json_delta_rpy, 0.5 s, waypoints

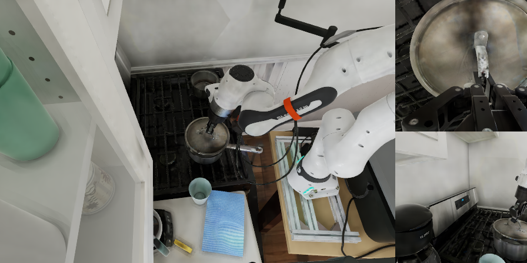R 447 -108 204, 25 -8 -97, 28 96 0, 10. Camera 466 410 966, 3 -55 -83, -100 -5 0

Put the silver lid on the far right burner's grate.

{"arm": {"position": {"x": -2.6, "y": 4.7, "z": 8.3}, "rotation": {"roll": 0.4, "pitch": 0.6, "yaw": -0.2}, "grip": 0.00}}
